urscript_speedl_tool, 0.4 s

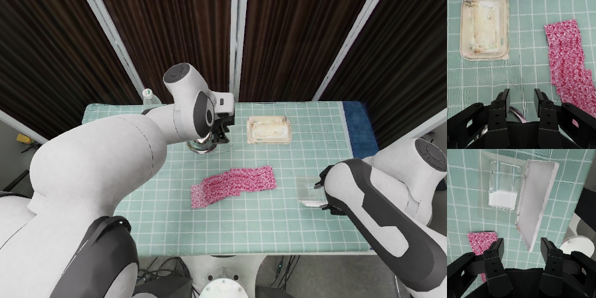R 285 719 159, -24 97 -1, 14 2 -99, 50. L -1 754 381, 34 94 -2, -4 0 -100, 33. Camera 896, -1 92 40, 100 1 0

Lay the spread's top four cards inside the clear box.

speedl(in_tool([-0.096, -0.089, 0.041, -0.07, 0.06, -0.69]), a=5) # right
rq_move(23) # right
speedl(in_tool([0.000, 0.000, 0.000, 0.00, 0.00, 0.00]), a=5) # left
rq_move(156) # left
